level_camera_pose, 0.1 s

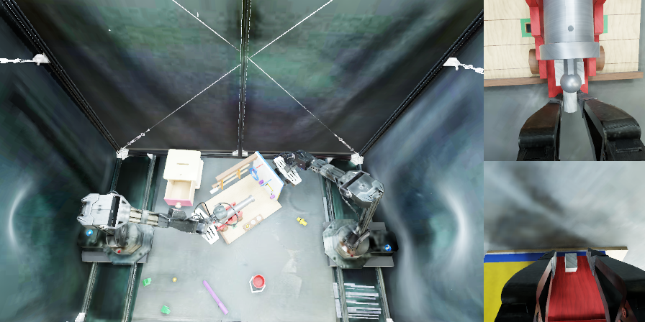R 201 1195 476, -20 97 -16, 57 -1 -82, 33. L -100 1201 268, 29 94 20, 58 0 -81, 13. Camera 1248, 2 90 44, 100 -2 0
R550799369480597484557499418033 L475800317529594520558500419013

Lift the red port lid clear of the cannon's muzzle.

R550798369479597484557499418034 L475800317529594520558500419000
